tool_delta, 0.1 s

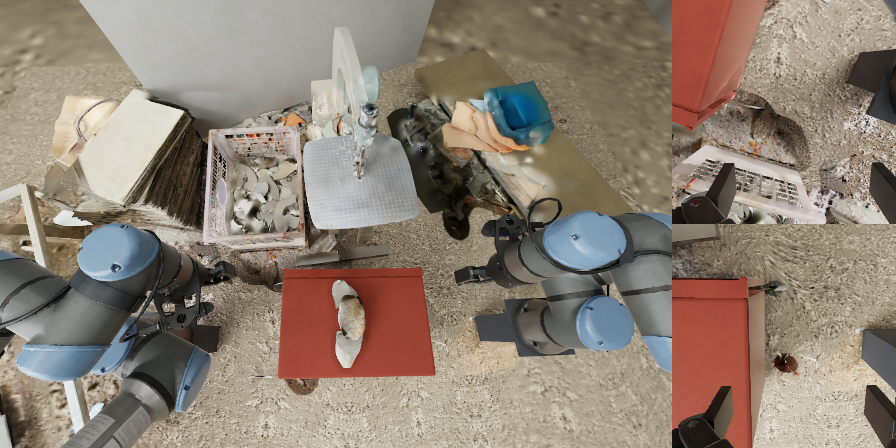R 352 647 120, 0 100 0, 100 0 4, 88. L -279 647 102, 0 100 0, -92 0 -38, 88. Camera 1144, 2 93 38, 100 -2 0

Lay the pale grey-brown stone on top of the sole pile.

R505521499499500500499 L500500500500500500500
